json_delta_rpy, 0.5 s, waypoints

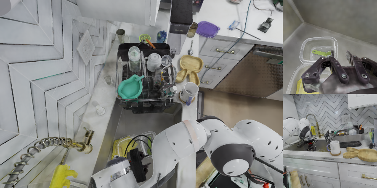R 375 378 -125, -20 -70 -68, -91 39 -13, 40. Camera 379 423 765, 35 -29 -89, -65 -76 0

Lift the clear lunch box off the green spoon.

{"arm": {"position": {"x": -7.0, "y": -45.8, "z": -51.1}, "rotation": {"roll": 0.2, "pitch": 0.4, "yaw": -0.6}}}
